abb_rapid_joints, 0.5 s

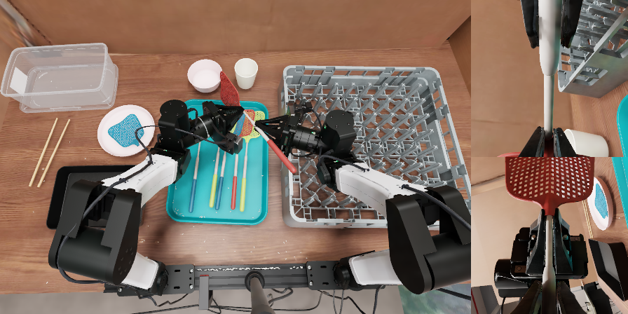R joints 12 96 38 47 -56 96, 359 -30 205, 36 93 -9, -28 1 -96, 8. L joints -15 101 47 40 43 88, 410 20 192, 51 -84 -18, -29 3 -96, 8. Camera 70 35 793, 33 0 -94, -2 -100 -1
T_ROB_R: MoveAbsJ [11.8,95.8,38.2,46.8,-56.2,96.4], vmax, fine, tool0;
T_ROB_R: g_MoveTo 8.5;
T_ROB_L: MoveAbsJ [-15.5,101.0,46.6,39.6,42.6,88.0], vmax, fine, tool0;
T_ROB_L: g_MoveTo 8.4;

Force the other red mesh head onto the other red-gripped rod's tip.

T_ROB_R: MoveAbsJ [11.8,95.0,38.2,46.4,-55.9,96.4], vmax, fine, tool0;
T_ROB_R: g_MoveTo 0.0;
T_ROB_L: MoveAbsJ [-14.9,101.6,47.5,40.2,45.3,88.2], vmax, fine, tool0;
T_ROB_L: g_MoveTo 0.0;
